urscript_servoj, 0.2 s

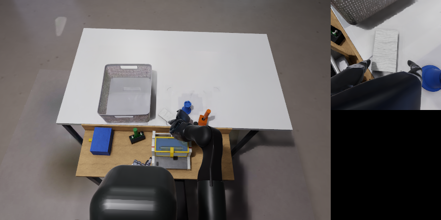R joints -90 -16 133 22 118 10 -49, 580 -105 39, 35 52 -78, 83 -56 -1, 70, tips -17 82 170, -18 167 178, -22 93 113, -40 97 114, -58 100 109. L joints 8 5 -27 -5 107 5 49, 320 14 81, 88 -37 -30, 15 -38 91, 27, tips -11 109 156, -12 161 164, 3 107 105, 22 112 108, 41 115 108. Camera 29 -47 1141, 48 -1 -88, 2 -100 2
servoj([-1.5694, -0.2828, 2.3136, 0.3897, 2.0601, 0.1829, -0.8504]) # right
rq_move(22) # right
set_thumb([-0.017, 0.082, 0.170]) # right
set_index([-0.018, 0.167, 0.178]) # right
set_middle([-0.022, 0.093, 0.113]) # right
set_ring([-0.040, 0.097, 0.114]) # right
set_little([-0.058, 0.100, 0.109]) # right
servoj([0.1383, 0.0949, -0.4692, -0.0817, 1.8756, 0.0788, 0.8549]) # left
rq_move(166) # left
set_thumb([-0.011, 0.109, 0.156]) # left
set_index([-0.012, 0.161, 0.164]) # left
set_middle([0.003, 0.107, 0.105]) # left
set_ring([0.022, 0.112, 0.108]) # left
set_little([0.041, 0.115, 0.108]) # left

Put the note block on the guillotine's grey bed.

servoj([-1.5545, -0.2636, 2.3152, 0.4116, 2.0567, 0.1680, -0.8509]) # right
rq_move(3) # right
rq_move(154) # left
set_thumb([-0.011, 0.110, 0.156]) # left
set_index([-0.012, 0.160, 0.164]) # left
